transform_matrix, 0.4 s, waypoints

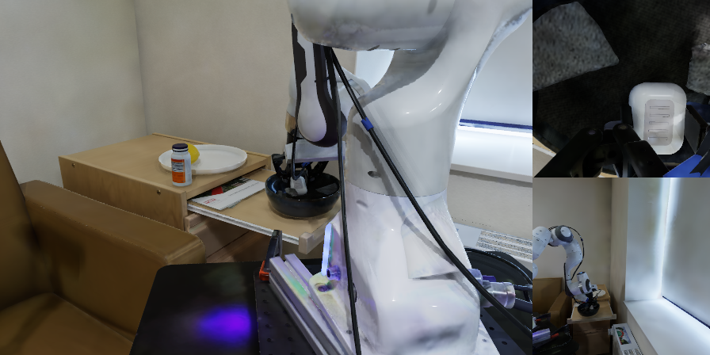R 533 23 49, 35 2 -94, -6 100 0, 41. Camera -412 173 412, 94 -7 -34, -7 -100 0
matrix: -0.935 -0.057 0.349 0.533 -0.053 0.998 0.020 0.023 -0.350 0.000 -0.937 0.049; gripper: 0.041

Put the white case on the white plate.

matrix: -0.936 -0.053 0.349 0.556 -0.050 0.999 0.018 0.047 -0.350 0.000 -0.937 0.106; gripper: 0.000
